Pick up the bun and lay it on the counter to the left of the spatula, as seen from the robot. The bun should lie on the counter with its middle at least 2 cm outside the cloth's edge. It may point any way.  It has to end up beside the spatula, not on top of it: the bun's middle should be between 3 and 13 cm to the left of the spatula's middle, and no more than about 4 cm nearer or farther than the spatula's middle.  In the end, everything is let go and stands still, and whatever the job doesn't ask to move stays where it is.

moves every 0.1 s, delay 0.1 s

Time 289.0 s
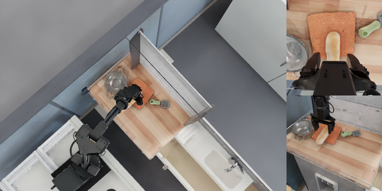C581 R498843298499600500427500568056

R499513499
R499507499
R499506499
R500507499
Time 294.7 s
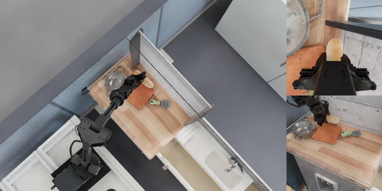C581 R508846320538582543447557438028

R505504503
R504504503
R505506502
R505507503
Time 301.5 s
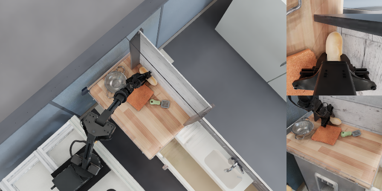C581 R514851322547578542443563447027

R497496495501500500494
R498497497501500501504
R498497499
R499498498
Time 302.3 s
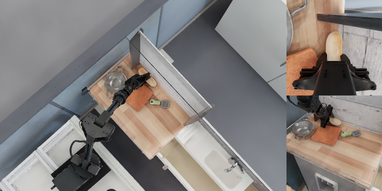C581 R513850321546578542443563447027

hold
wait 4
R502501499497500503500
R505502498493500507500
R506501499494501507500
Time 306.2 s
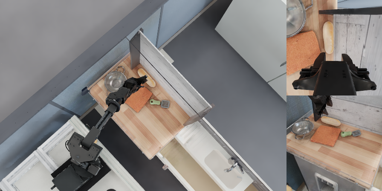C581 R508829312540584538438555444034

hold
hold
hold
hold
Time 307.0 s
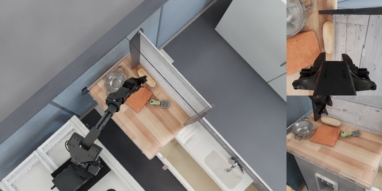C581 R508829312540584538438555444034

hold
hold
hold
hold
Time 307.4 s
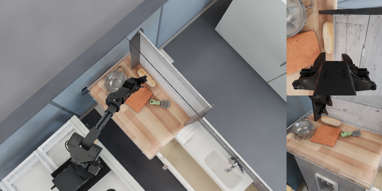C581 R508829312540584538438555444034

done
